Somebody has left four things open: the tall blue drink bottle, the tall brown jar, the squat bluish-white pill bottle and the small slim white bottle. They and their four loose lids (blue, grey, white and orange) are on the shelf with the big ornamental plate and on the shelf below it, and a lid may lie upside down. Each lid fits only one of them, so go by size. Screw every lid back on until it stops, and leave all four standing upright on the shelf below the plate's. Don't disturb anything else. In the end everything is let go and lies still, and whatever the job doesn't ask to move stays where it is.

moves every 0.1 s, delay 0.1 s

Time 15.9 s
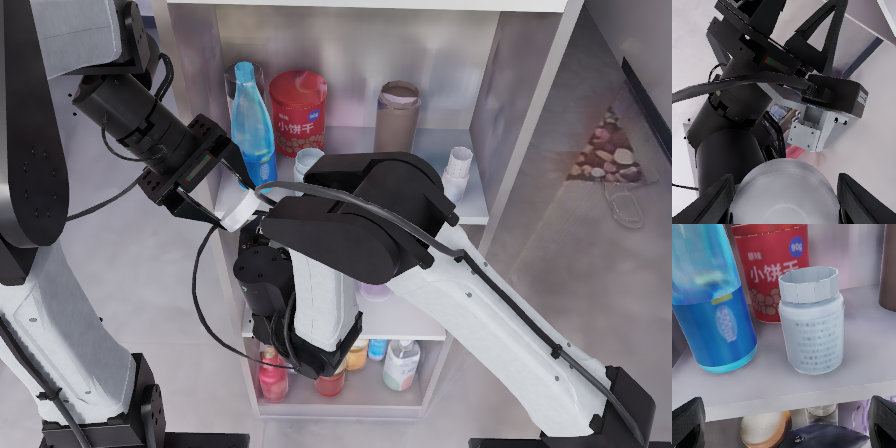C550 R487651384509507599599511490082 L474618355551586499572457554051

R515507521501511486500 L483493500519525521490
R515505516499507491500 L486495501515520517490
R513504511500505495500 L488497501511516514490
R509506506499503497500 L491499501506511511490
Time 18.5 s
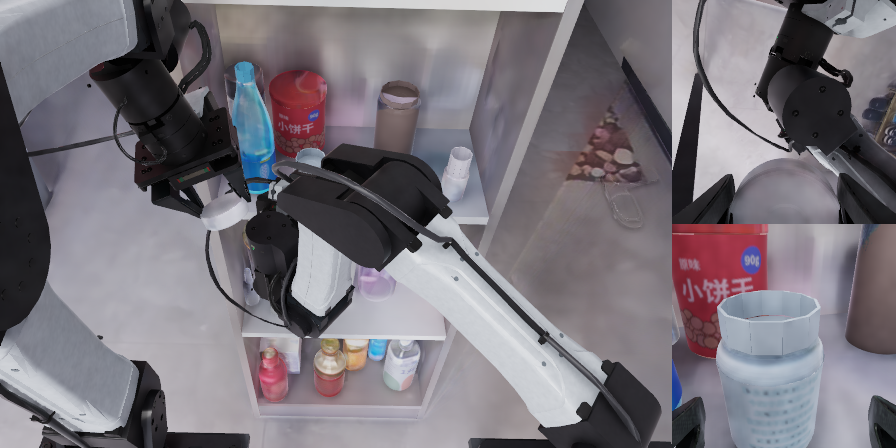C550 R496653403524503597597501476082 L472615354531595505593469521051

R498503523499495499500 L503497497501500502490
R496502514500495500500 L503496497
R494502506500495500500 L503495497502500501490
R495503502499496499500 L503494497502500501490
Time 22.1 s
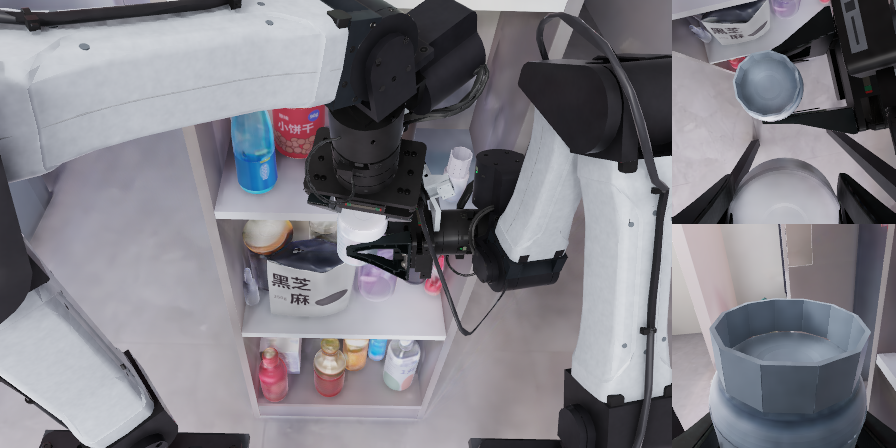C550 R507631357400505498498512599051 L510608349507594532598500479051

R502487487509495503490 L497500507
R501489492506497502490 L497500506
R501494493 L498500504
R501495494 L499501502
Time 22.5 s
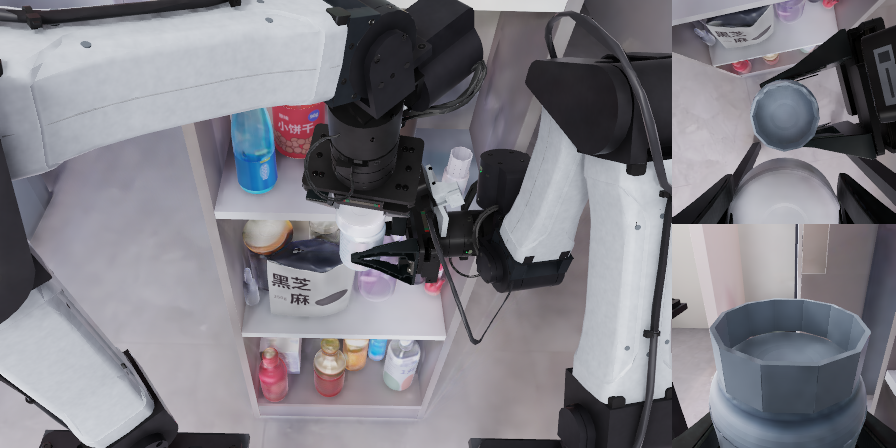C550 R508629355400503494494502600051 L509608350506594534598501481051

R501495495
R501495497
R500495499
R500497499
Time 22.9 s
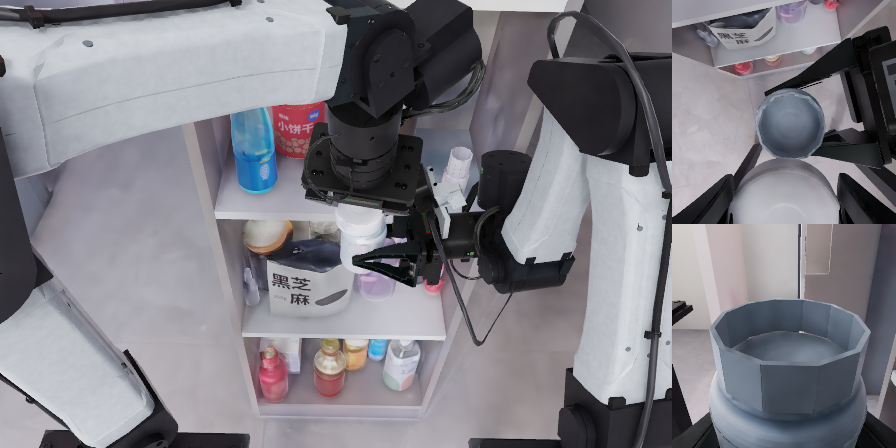C550 R508628354400503493493503600051 L509608350506594534598501481051

hold
hold
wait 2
L501500502500505500490
L503500504500509500490
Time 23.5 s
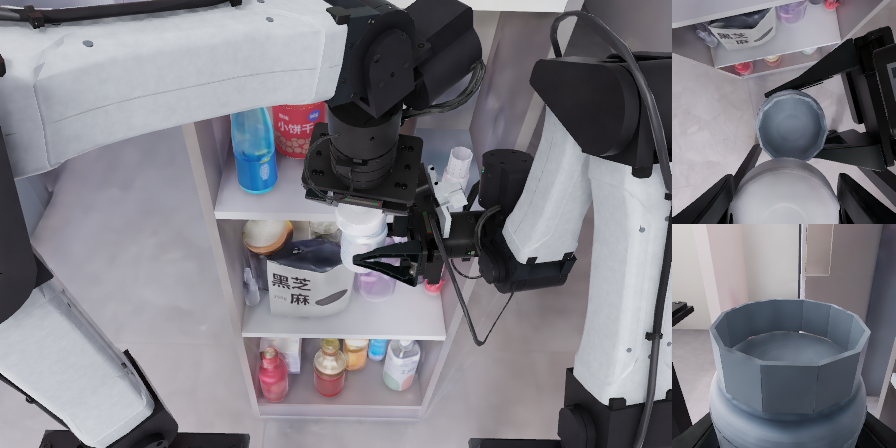C550 R508628354400503493493503600051 L509608351506594534598501480051

L503500505499514500490
L505501504498516500490
L507501503498518500490
L508500503498520499490
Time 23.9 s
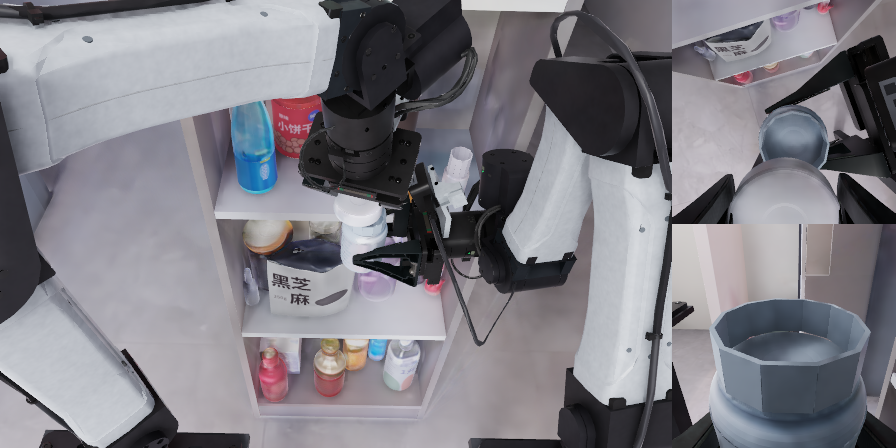C550 R508628354400503493493503600051 L510608354510593534595502468051

L509499503498520499490
L509498503497520499490
L510498503498521498490
L510498503498521498490
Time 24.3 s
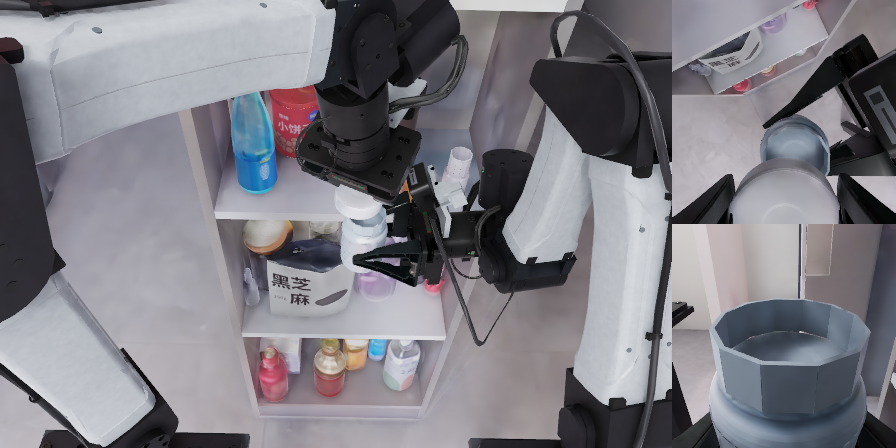C550 R508628354400503493493503600051 L511608357514594532588503452051

L510502502498520498490
L511507501498519498490
L509513499497514498490
L505518495497509498490
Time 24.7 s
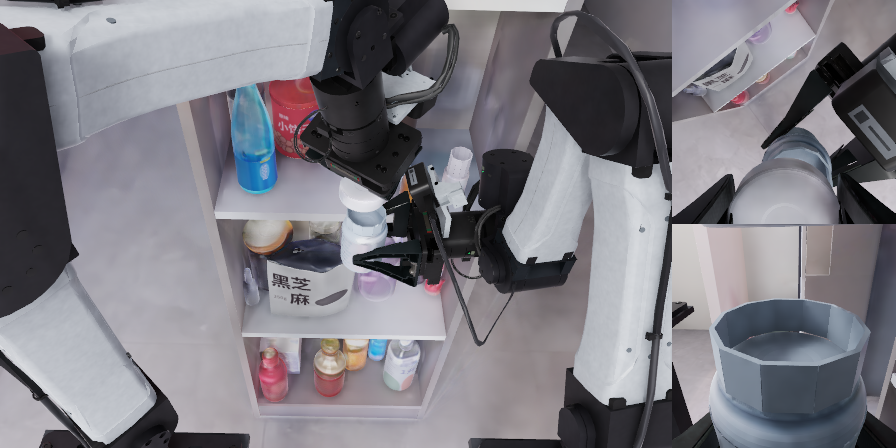C550 R508628354400503493493503600051 L513609360521593530579503438051

L502517492496506499490
L498516489495504500490
L499511491495502500490
L498510491495501500490
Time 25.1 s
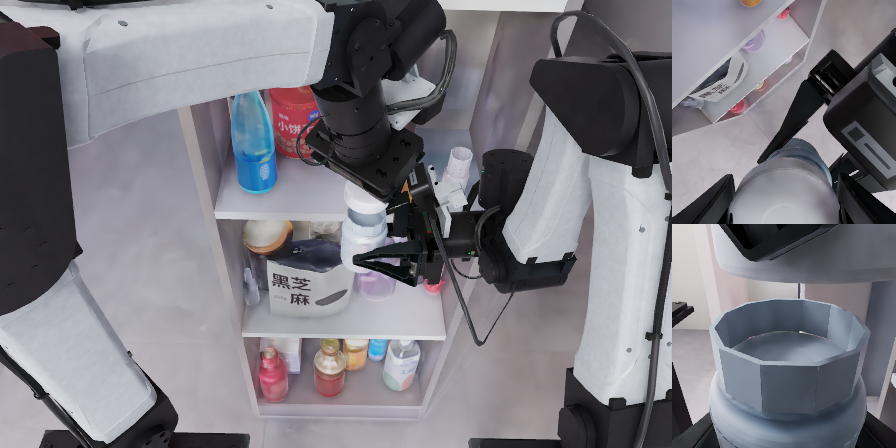C550 R508628354400503493493503600051 L514611360522593530576503435051

L499509491495501500490
L499509491495501500490
L499508492496501500490
L499505495497501500490
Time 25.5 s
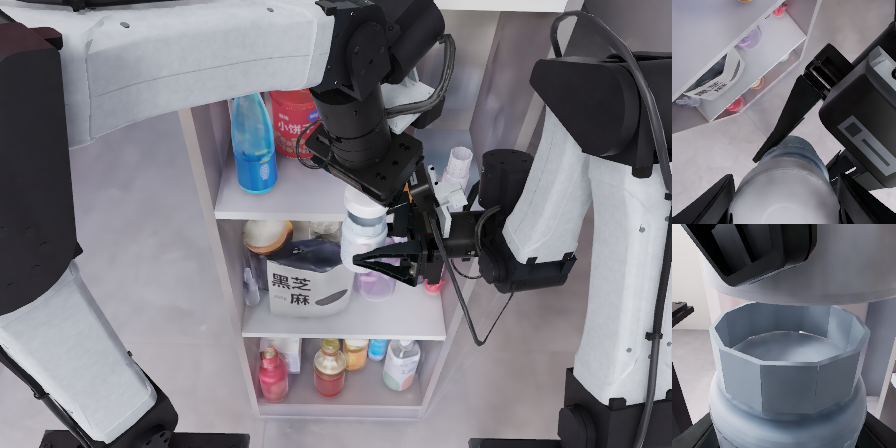C550 R508628354400503493493503600051 L514612359523593527576501435051

L499503497
L499501499
hold
hold
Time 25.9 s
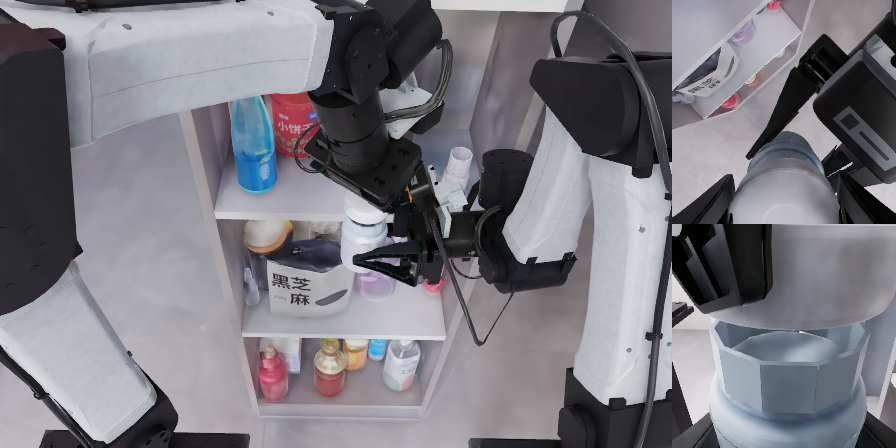C550 R508628354400503493493503600051 L514613358523594526575499434051

L499503500
L499506500
L500506500
L501505502
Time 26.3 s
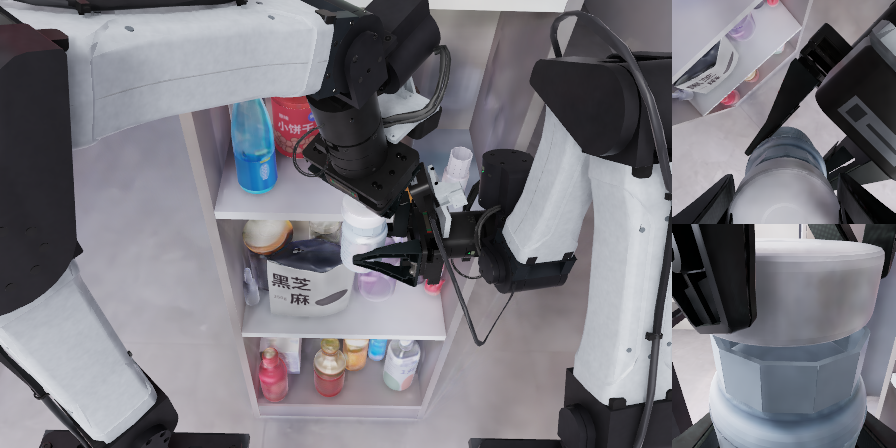C550 R508628354400503493493503600051 L514614357523594525575499434051

L501507501
L500506501
L499507500
L498509500
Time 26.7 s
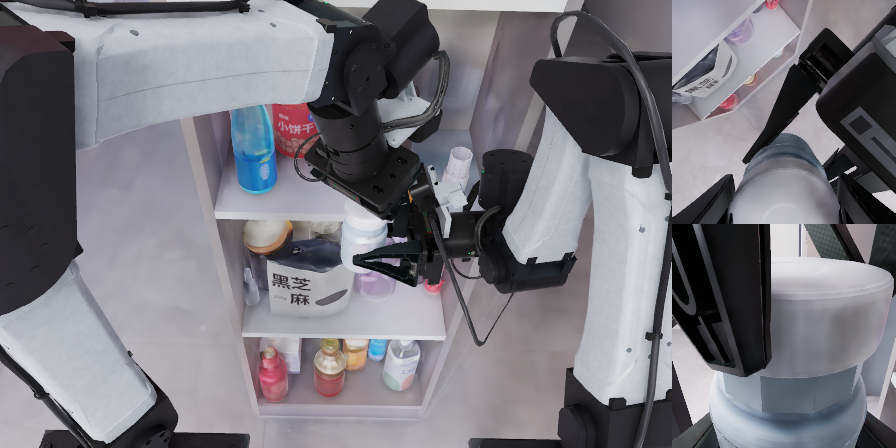C550 R508628354400503493493503600051 L514616358524594526575499434051

L498508500
L498508500
L498508500
L498508500
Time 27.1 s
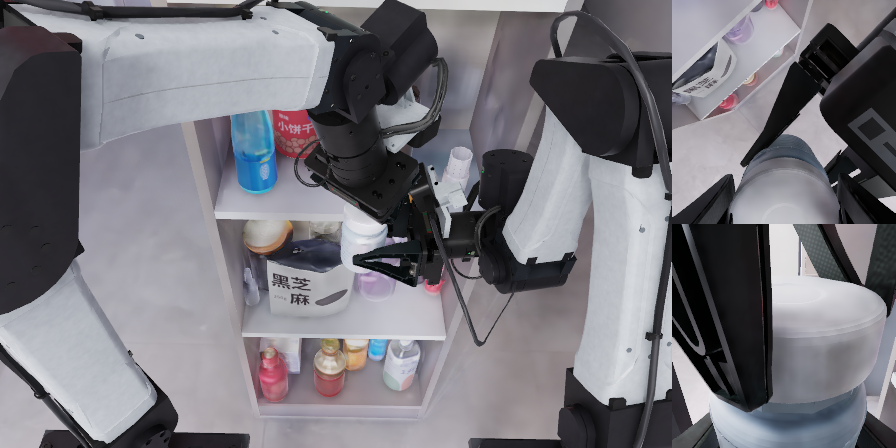C550 R508628354400503494494503600051 L514617358524594526575499434051

L500500500500500500490
R500498499 L500500500
R500498499 L500499500
R500498499 L500498500
R500498499 L500497500
R500498499 L500496500
R500498499 L500495500
L501494501
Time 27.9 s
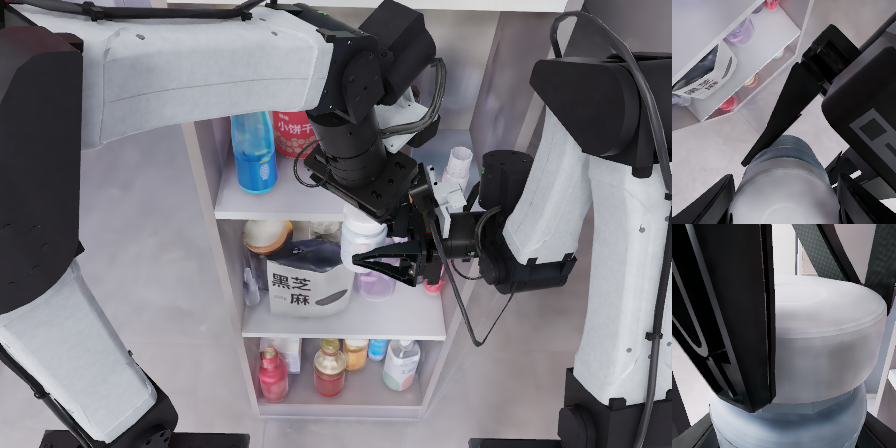C550 R508628354400503495495504600051 L514617358524593526575499434051

L501494502
L501494502
L501502503
L501509503503500501490
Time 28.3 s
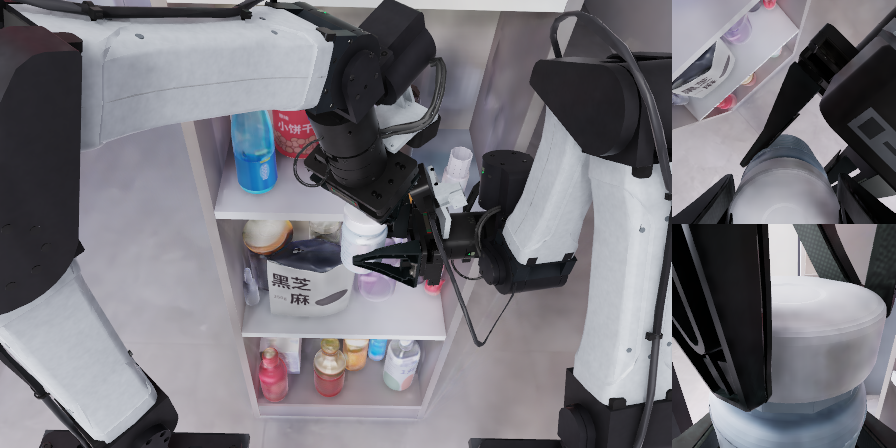C550 R508628354400503494494504600051 L514617358525594525575498434051

L501510502502506501490
L501509500502513502490
R499498499 L500509496500526503490
R499498498 L500509494500536503490
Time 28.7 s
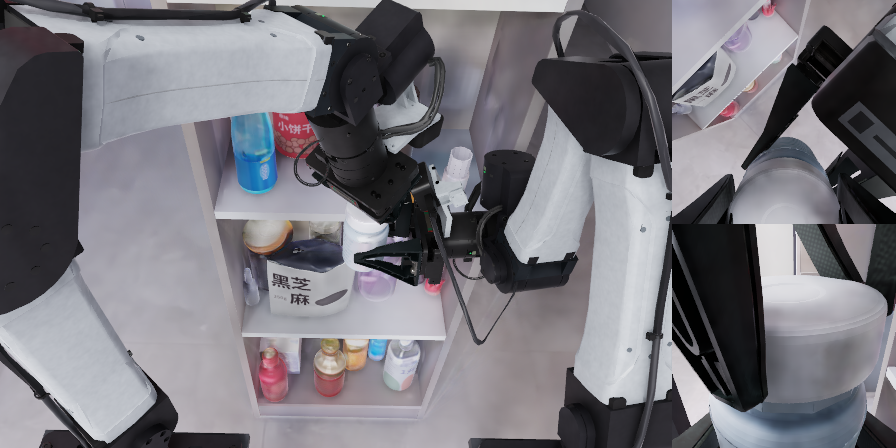C550 R509628355400504496496504600051 L515617359528593525568499427051

R499498498 L501509493500544503490
R499498498 L501509492500548503490
L501508493501549503490
L501506495502549502490
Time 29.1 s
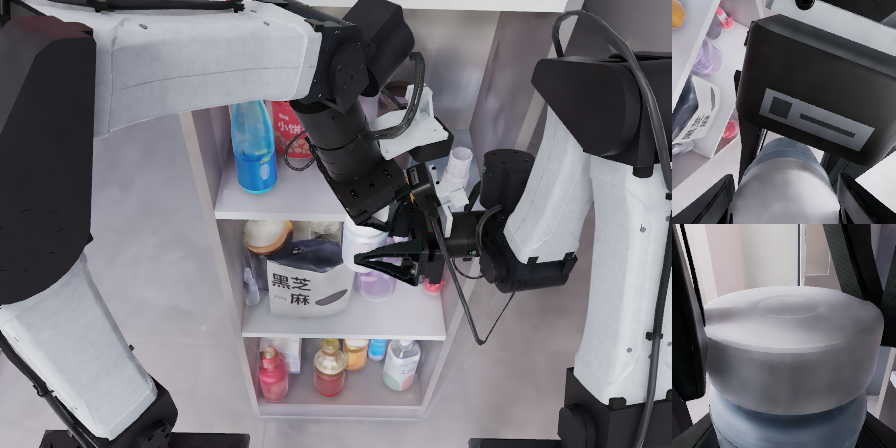C550 R508628354400503493493504600051 L516618356536593509530498405051

R500501502 L501504496502549502490
R501501503 L500505497503549501490
R501501503 L499505498504549500490
R501501503 L498505498503549500490
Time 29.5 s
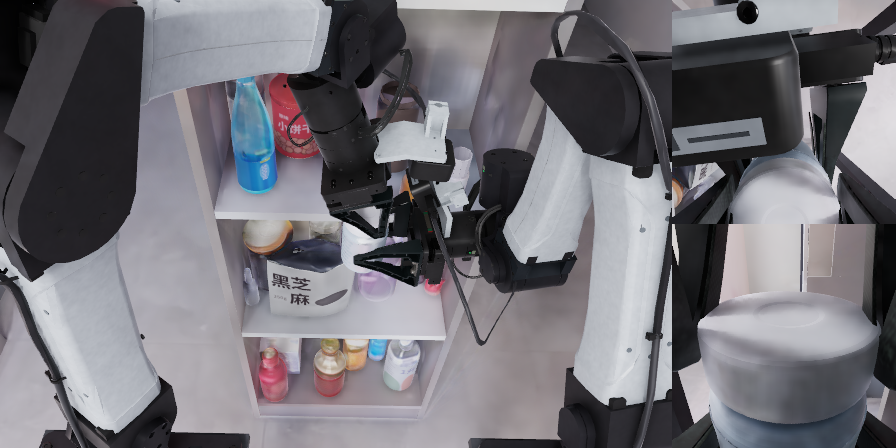C550 R508628354400502492492503600051 L516618354536593491484497401051

R500501502 L497505498504550500490
R500501502 L497505499504550500490
R500501502 L498505501504536499490
R500501502 L499505503504523499490
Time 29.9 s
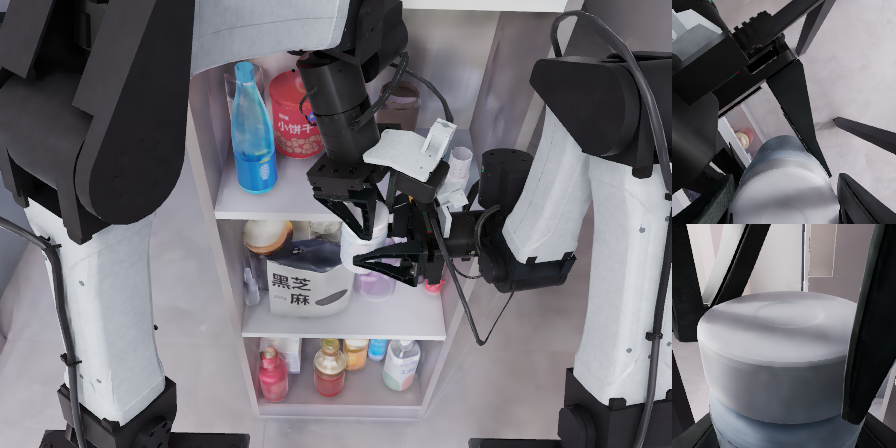C550 R508628353400503492492503600051 L516618352529593477443498418051

R500501502 L500498503503512500514
L500491502502507501513
L501491503502504501509
R500502500 L505492506503503499500
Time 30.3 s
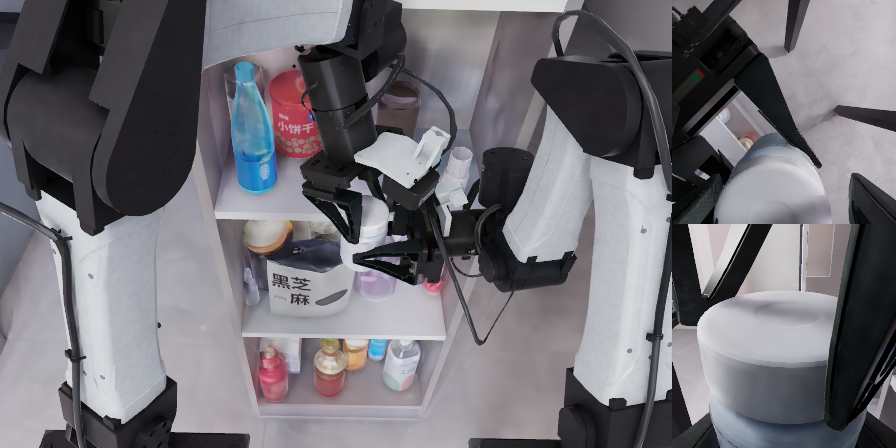C550 R508627354400503493493501600051 L514618351526593474436497423063

R500504500 L505488505503502499500
R500504500 L506482505503501499500
R500504500 L506478505503501498500
R500504500 L506476505503501498500
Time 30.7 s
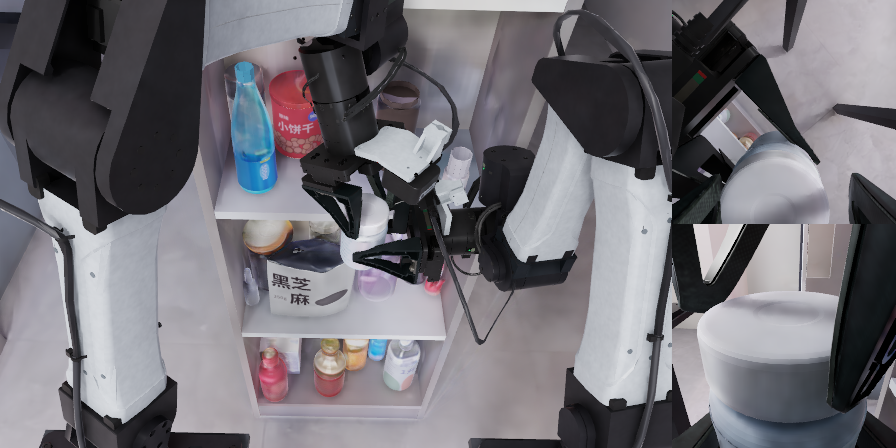C550 R508627354400502493493501600051 L514615351526593474435496424063

R500504500 L506482505503501498500
R501504500 L506488506503501498500
R501504500 L506492505503501498500
R500504500 L506493504503501498500
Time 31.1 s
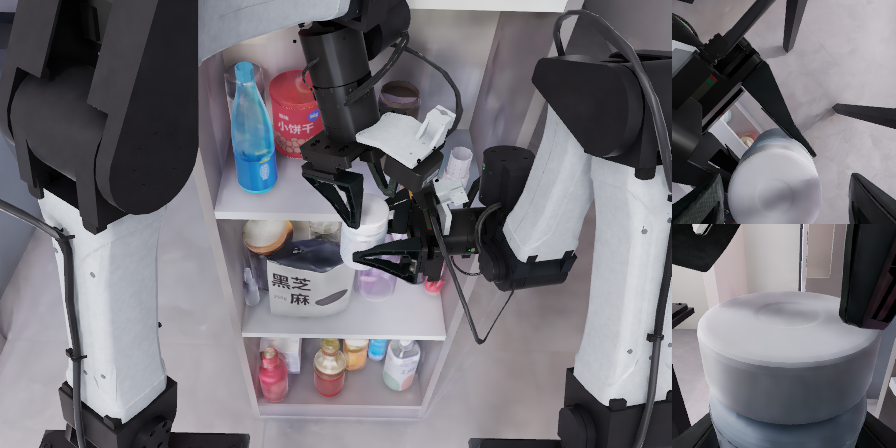C550 R508627354400503493493502600051 L514612351526593474435497424063

R500503500 L506493504503501498500
R500503499 L506493504503501498500
L505494504
L503497503
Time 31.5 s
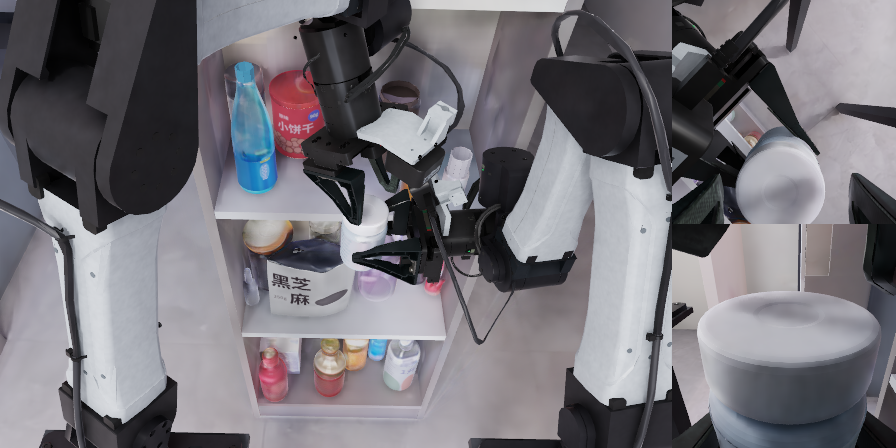C550 R508628354400503493494503600051 L515611352527593476435499424063

L501499501
hold
hold
L501500500499489501500
L502500500499479501500
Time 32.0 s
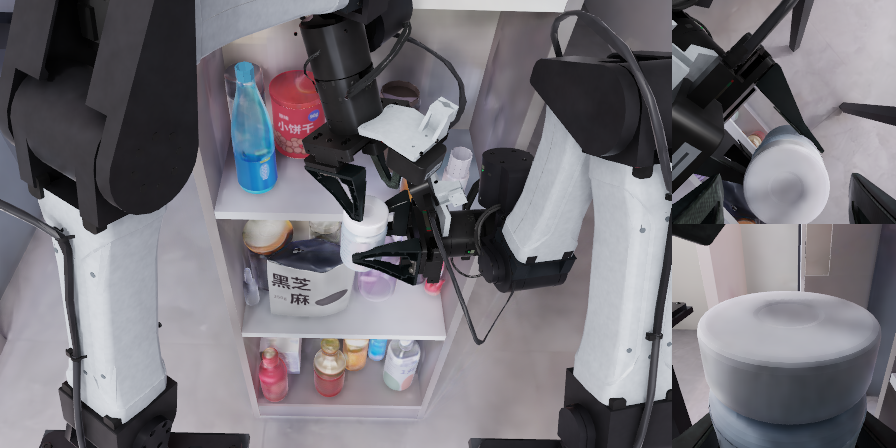C550 R508628354400503493494503600051 L515610353528593476436500423063

L502500500498459501514
L499499498497444501514
L498494497496433500508
L495494497495428501500
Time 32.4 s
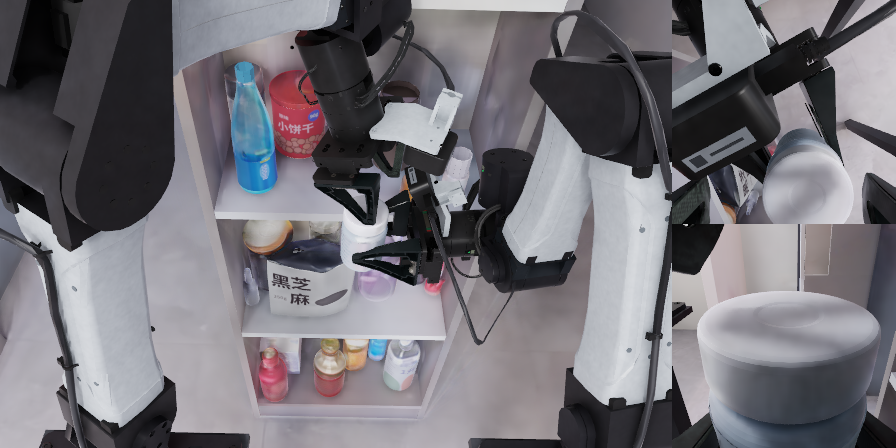C550 R508628354400503494494503600051 L518611357536593494474503403077

L492498499493425501500
L489501501493423501500
L487506501494442502500
L487508500496463502500
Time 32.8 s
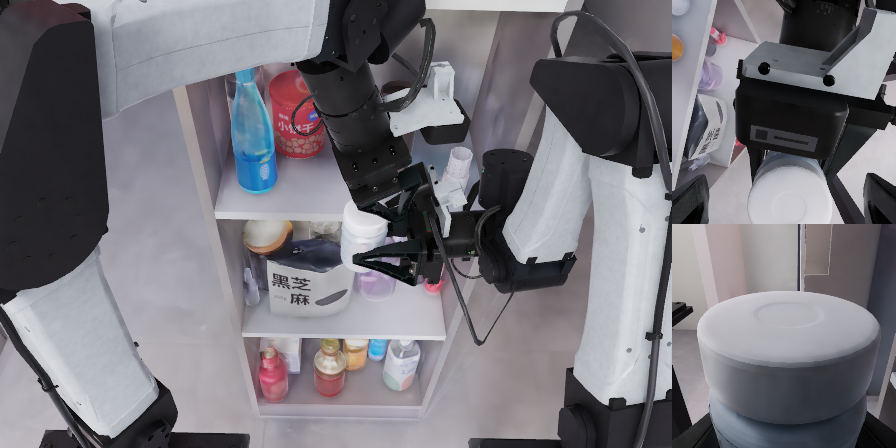C550 R508628354400503494494503600051 L518611357533593513539499408077

L489513500499479501500
L491517498500489501500
L492517496500493501500
L492516495501496501500
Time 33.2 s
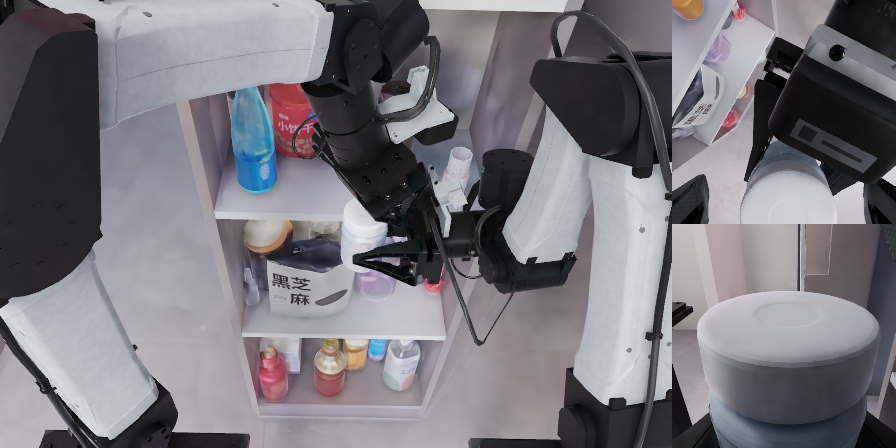C550 R508628354400503494494503600051 L516616358530594517552498415077

L493510496501497501500
L493505495501497501500
L494501496
L494501496
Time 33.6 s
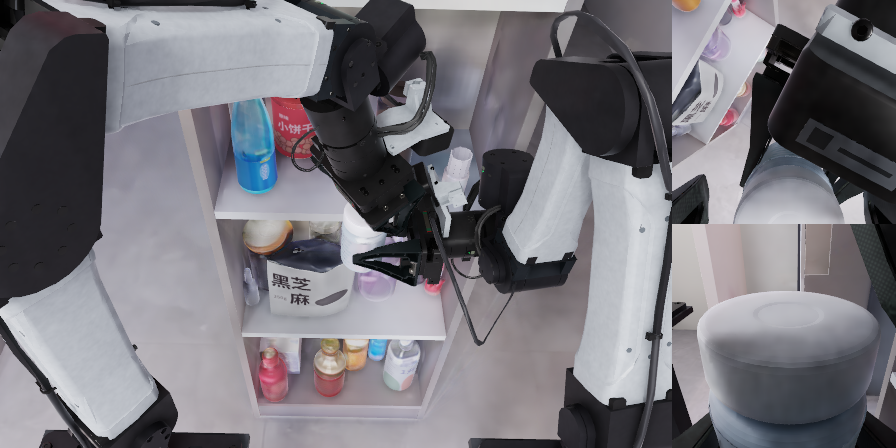C550 R508628354400503494494503600051 L516618358530594517553498415077

L494500496
L495500496
L496499497
L497499499
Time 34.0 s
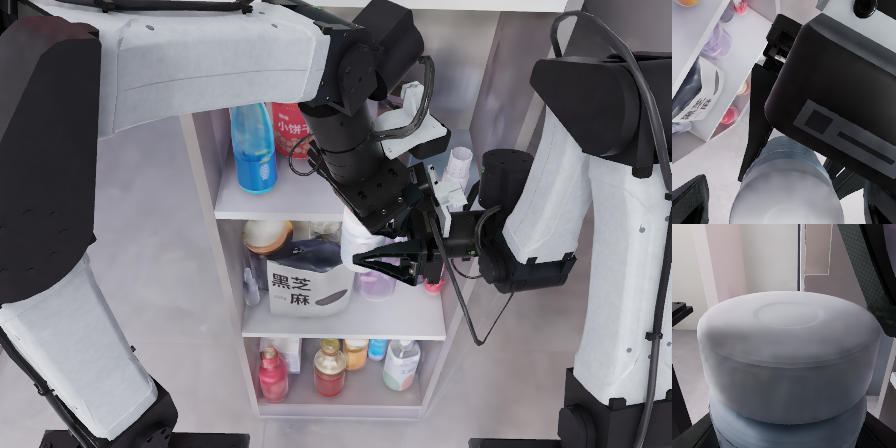C550 R508628354400503494494503600051 L515618357530594518554499416077

hold
hold
hold
hold
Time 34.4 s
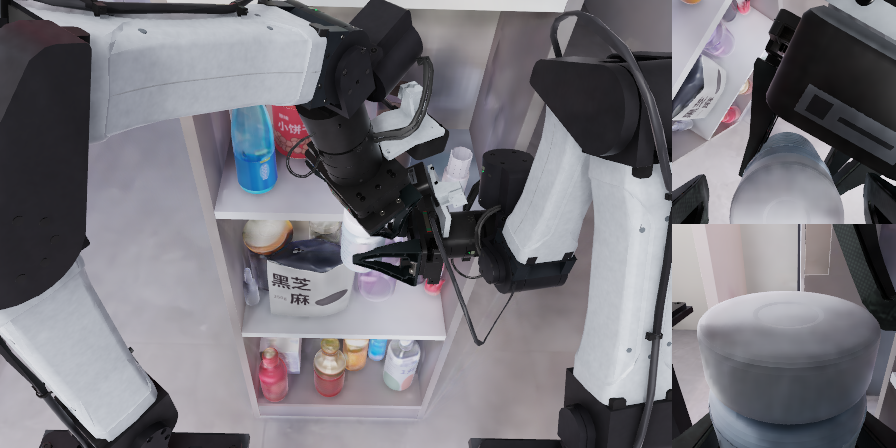C550 R508628354400503494494503600051 L515618357529594519555500416077

hold
L501501500
L502502500
L502502500499500500460
L501501499499500501460
L501501499499500501480
L501501500499500501486
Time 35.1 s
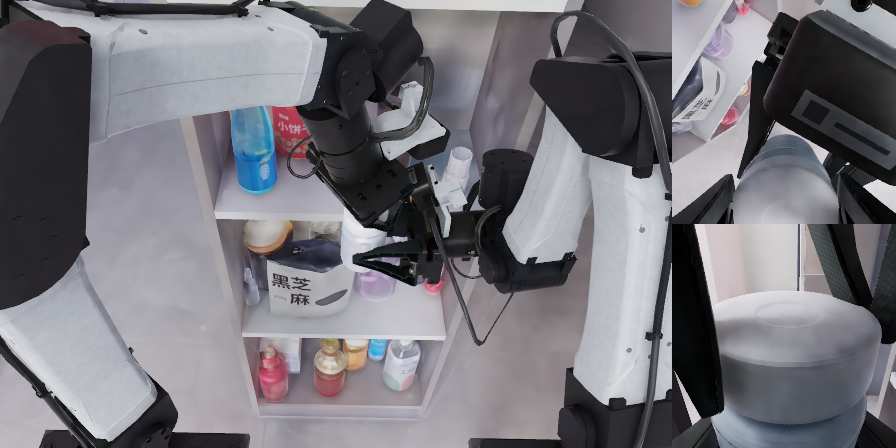C550 R508628354400503494494503600051 L515618357530594519555499416051

L501501500499500501486
L501501500499501501486
hold
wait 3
L501507502
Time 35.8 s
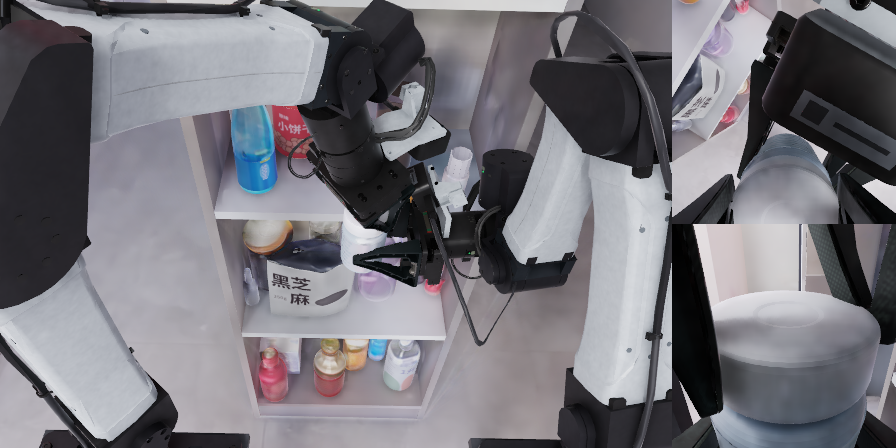C550 R508628354400503493493504600051 L515618357529594518555499416051

L501513501
L500513500500507500490
L500513498499514500490
L500512495499526500490
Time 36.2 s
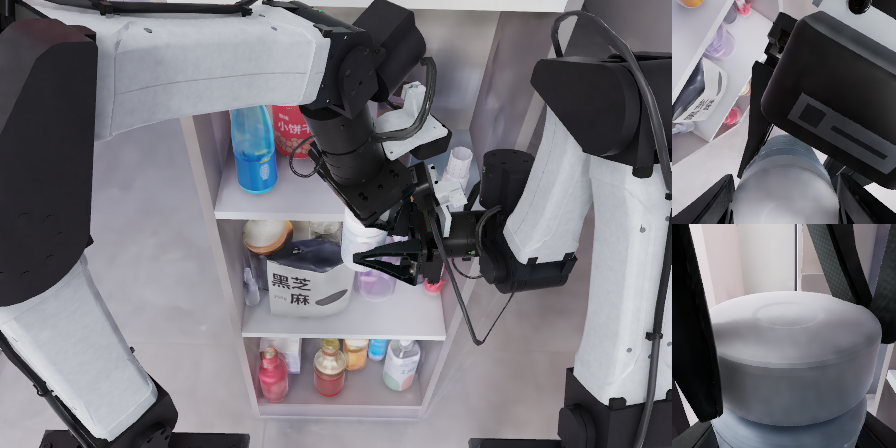C550 R508628355400504495496503600051 L515619358529594519552501414051

R500499498 L502512492498537500490
R500498498 L502511490498544500490
R500498497 L502511489498549500490
R500498498 L501510489498550499490
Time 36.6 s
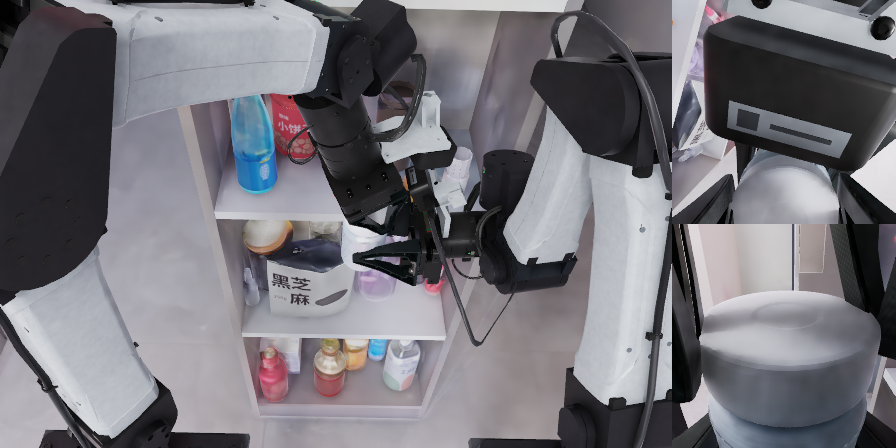C550 R508628355400504496496503600051 L516619356533594506520500402051

R500498498 L500510490498551499490
R500498499 L500510491499551498490
L499510492500552497490
R500498499 L500500500500500500490
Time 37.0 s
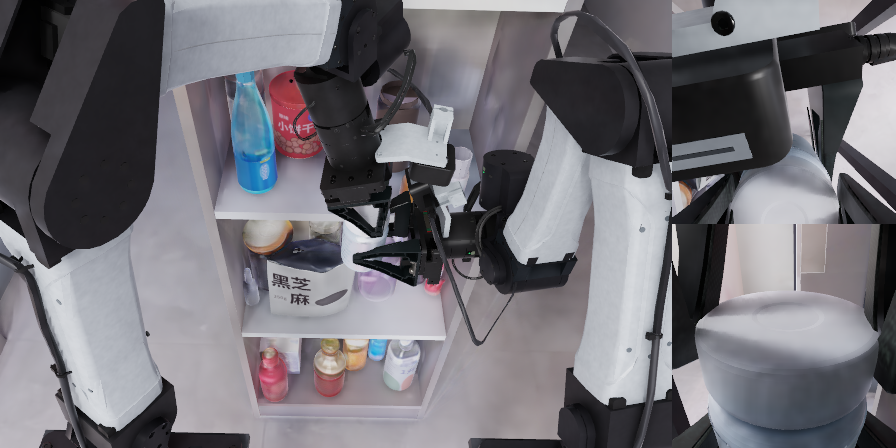C550 R508629356400505498498505600052 L516619356533594490481496402051

R500497495502496501490 L500500500500500500490
R500496494502495501490 L498501498
R500497498503498501490 L498501501
R500498499504500501490 L499501501
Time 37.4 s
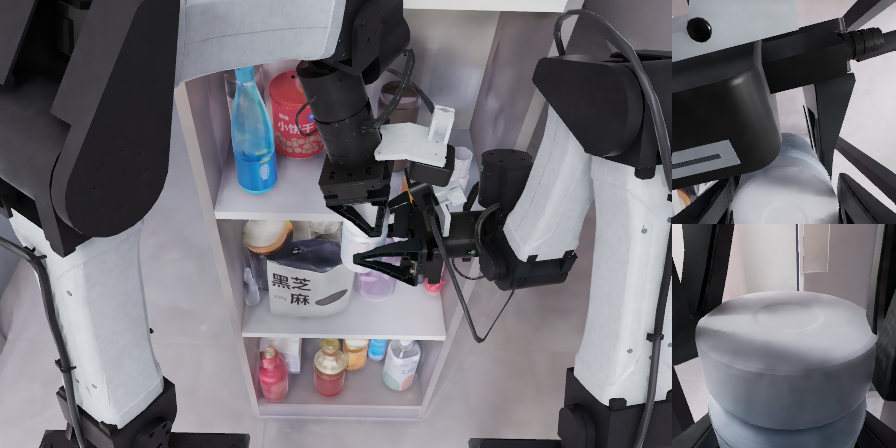C550 R508628355400504494494506600052 L516619355532594489483494402051

L498500500503497498490
R500501497 L497500497503492497490
R500501497 L496497497503489497490
R500502498 L496493499501487498490
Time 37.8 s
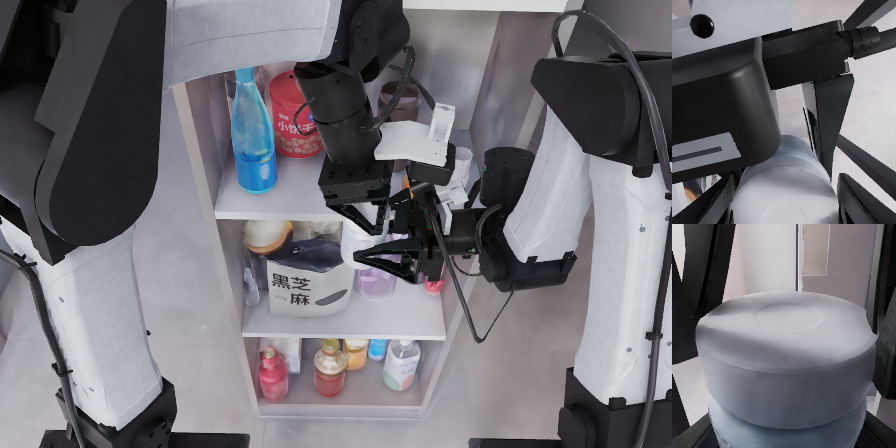C550 R508627354400502493493502600052 L517618354534594493484499401051

R500503500 L497492500500489499490
R500504502497503498490 L497490502500491498490
R500504503498503498490 L497490503500492498490
R500504506500504498490 L497490504501493498490
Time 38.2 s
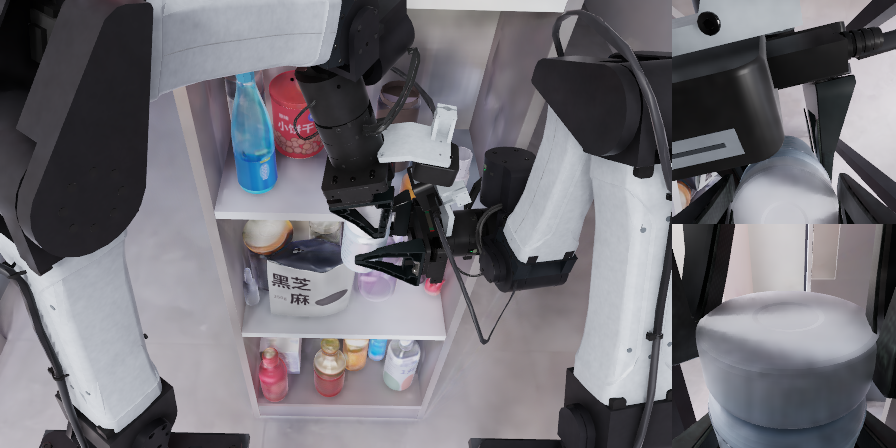C550 R508627353400502490490503599052 L517617353533594493489497401051

R500504507500504498490 L497490505502495498490
R500504507500504498490 L497490505502495498490
R500504507500504498490 L497490505502495498490
R500504507500504498490 L497490505502495498490
